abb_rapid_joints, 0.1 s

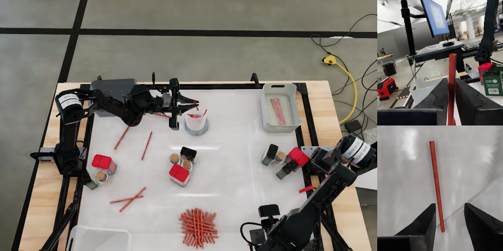R joints 50 106 70 -54 0 43, -248 -246 55, 0 2 -100, 99 12 0, 25. L joints 32 116 47 76 33 10, 179 -7 193, -3 -99 12, -97 0 -23, 5. Camera -305 13 1049, 42 0 -91, 0 -100 -1
T_ROB_R: MoveAbsJ [49.9,105.9,69.9,-53.7,0.5,42.9], vmax, fine, tool0;
T_ROB_R: g_MoveTo 24.9;
T_ROB_L: MoveAbsJ [31.8,116.3,46.9,76.0,33.4,10.4], vmax, fine, tool0;
T_ROB_L: g_MoveTo 5.3;

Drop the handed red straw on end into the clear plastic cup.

T_ROB_R: MoveAbsJ [50.8,109.2,70.9,-52.7,0.3,40.8], vmax, fine, tool0;
T_ROB_R: g_MoveTo 26.2;
T_ROB_L: MoveAbsJ [32.4,117.6,47.8,76.6,34.2,7.6], vmax, fine, tool0;
T_ROB_L: g_MoveTo 0.0;
